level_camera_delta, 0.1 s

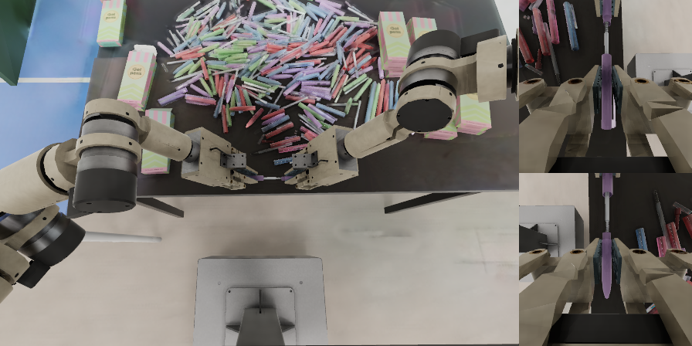R 72 539 146, -37 93 0, 0 0 100, 10. L -21 536 147, 50 86 1, 1 0 -100, 10. Base. Head 0 74. Camera 592, 0 96 28, 100 0 0

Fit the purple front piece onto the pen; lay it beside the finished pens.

R498500500500500500490 L500500500500500500490 B500500500 E500500
